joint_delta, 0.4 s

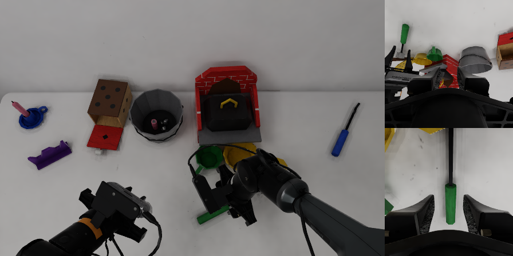R joints 31 110 -67 12 50 -94, 287 -87 55, -6 15 -99, -90 -44 -1, 40. L joints -29 70 -34 -11 13 11, 274 122 176, 59 -38 -71, 54 84 0, 29. Camera 143 -3 776, 44 0 -90, 0 -100 0

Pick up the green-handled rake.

R501507496505507498501 L500500500500500500501
